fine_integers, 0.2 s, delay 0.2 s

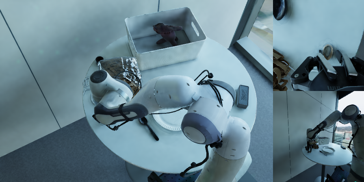R 523 214 14, 0 -1 -100, -15 99 -1, 48. Camera -97 450 1206, 47 -31 -83, -55 -84 0
52266,21406,1429,-2332,31324,-177,4768

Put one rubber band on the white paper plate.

52091,21236,1328,-2389,31373,-68,0
